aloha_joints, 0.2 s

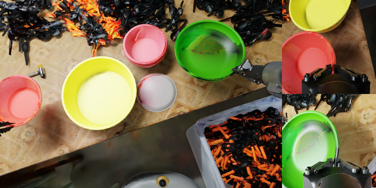R joints -8 37 -25 87 142 -25 59, 606 -262 136, 42 21 -89, -47 -79 -40, 7. L joints 36 12 14 -93 -24 -4 53, 398 518 187, 31 -21 -93, -95 -17 -28, 7. Camera 328 25 865, 25 7 -96, 1 -100 -7
[0.636, 0.206, 0.236, -1.627, -0.426, -0.069, 0.922, 0.07, -0.148, 0.653, -0.438, 1.518, 2.477, -0.445, 1.032, 0.06]

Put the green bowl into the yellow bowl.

[0.636, 0.206, 0.236, -1.627, -0.426, -0.069, 0.922, 0.00, -0.094, 0.676, -0.446, 1.645, 2.533, -0.339, 1.140, 0.00]
